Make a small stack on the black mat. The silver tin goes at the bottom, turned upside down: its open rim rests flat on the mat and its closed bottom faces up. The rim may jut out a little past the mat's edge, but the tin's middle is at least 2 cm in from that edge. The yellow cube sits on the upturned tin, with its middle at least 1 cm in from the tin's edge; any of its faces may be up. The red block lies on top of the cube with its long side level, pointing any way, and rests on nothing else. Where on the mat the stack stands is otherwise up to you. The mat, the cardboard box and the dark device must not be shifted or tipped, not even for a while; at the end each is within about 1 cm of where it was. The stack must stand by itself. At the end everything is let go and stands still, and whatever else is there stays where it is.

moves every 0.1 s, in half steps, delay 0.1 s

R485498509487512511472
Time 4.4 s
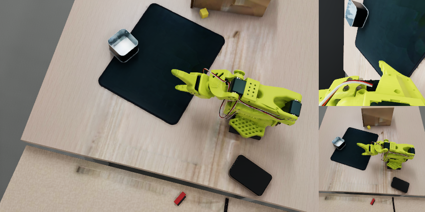C572 R508690326424560525561579497115

R468498515476522520472
R455504526457536528481
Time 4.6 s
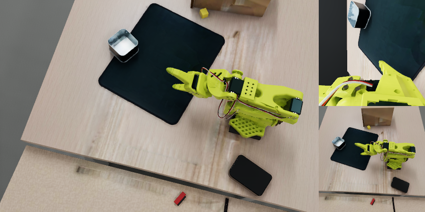C572 R505690327422557526557582491099

R466504523465530525500
R455508528455536532500
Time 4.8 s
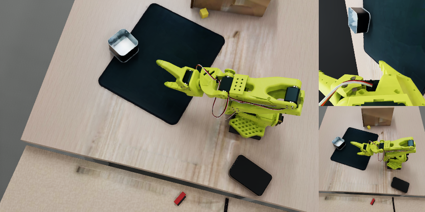C572 R501690329420553528547584474088

R433504541435548548500
R424508551426550555500
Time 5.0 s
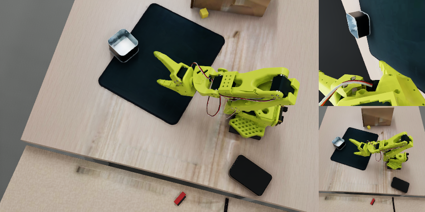C572 R496690333417547530530583453088

R424506555426548559500
R430504553426542559500
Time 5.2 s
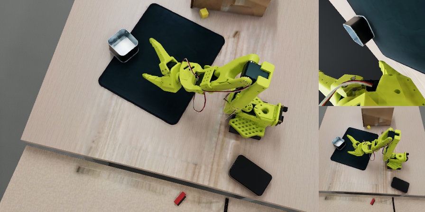C572 R488691338414539534502569428088

R432500555427536561500
R434500558429532561500
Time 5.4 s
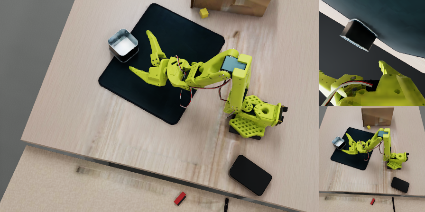C572 R480691344412530538477544413088

R451502543447522547500
R467502529465514533500
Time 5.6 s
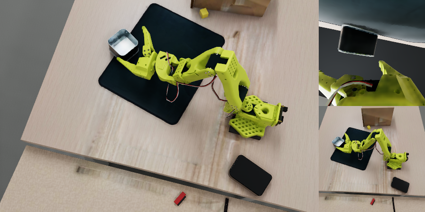C572 R473692351412521542460512409088

R484500514480506516500
R496498504493502505500
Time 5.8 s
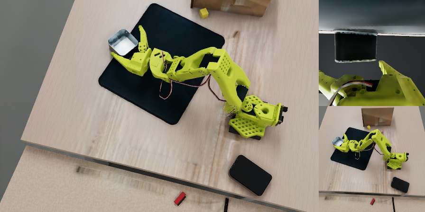C572 R471692352411518543457503410088

hold
hold
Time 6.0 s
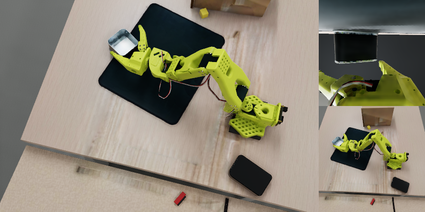C572 R471692353411517543457502410088

hold
hold
hold
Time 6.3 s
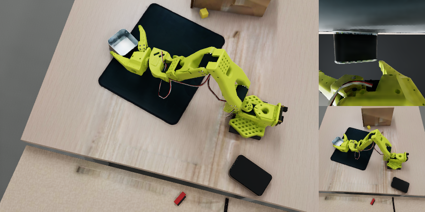C572 R471692353411517543456501410088

hold
R500508500500500502500
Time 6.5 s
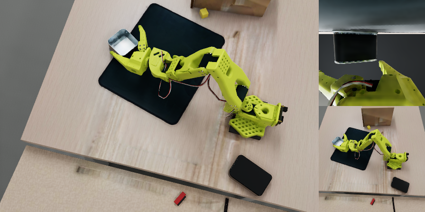C572 R471692353411517543456501410088

R500518500502500504500
R502534502
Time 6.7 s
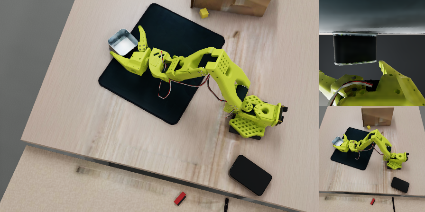C572 R471693353411517543456501410088

R504544502
R502532502
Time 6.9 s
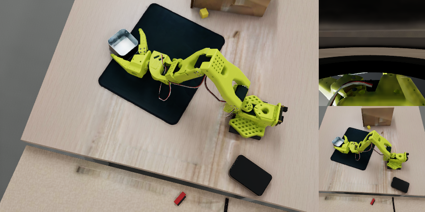C572 R471697353411516543456501410088

R502518500
R500504502
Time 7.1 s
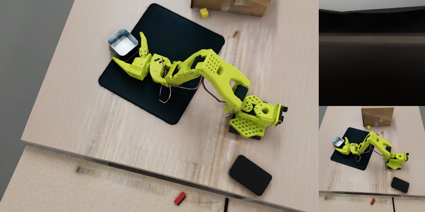C572 R471700353411516543456501410088

R502502502
R502500500
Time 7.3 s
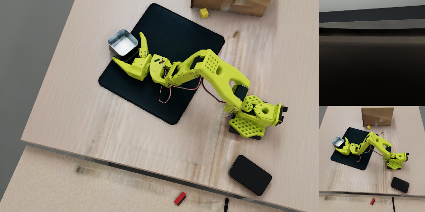C572 R471700353411516544456501410088

hold
hold
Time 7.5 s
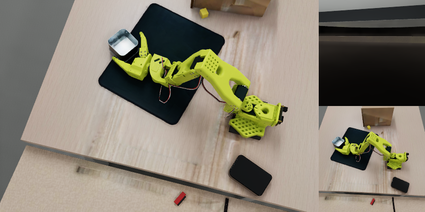C572 R471700353411516544456501410088

R500500500500500500465
R500500500500500500465
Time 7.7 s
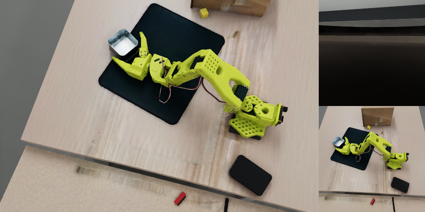C572 R471700353411516544456501410083

R500500500500500500475
R500502500500500500488
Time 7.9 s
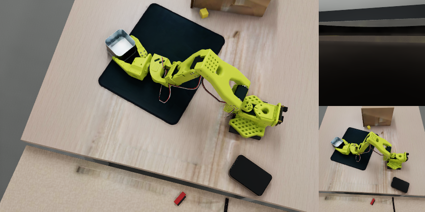C572 R471700353411516544456501410066

R500500500500500500488
R500502498500500498488
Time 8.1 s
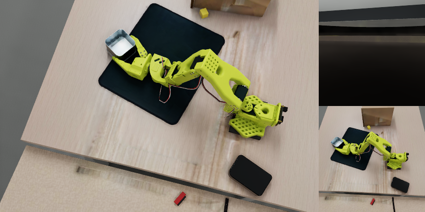C572 R471700353411516544456501410066

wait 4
R502486498515498491490
R506474499532494481490
R515472495564488466490
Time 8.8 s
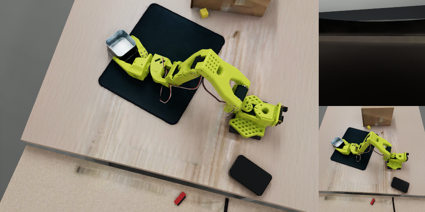C572 R472700353412517544457505410066

R517468492591484459490
R523480490597482454490
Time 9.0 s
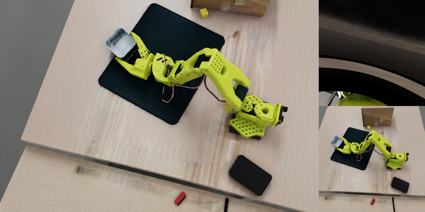C572 R474698352412519543464534413066

R525482492597484454490
R525486492597484454490
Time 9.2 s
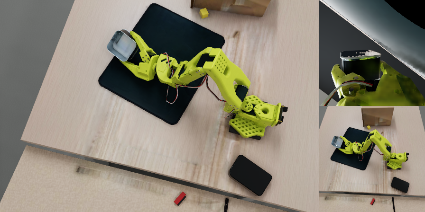C572 R477696351412520544484574435066

R525488492599484454490
R525488491597484452490
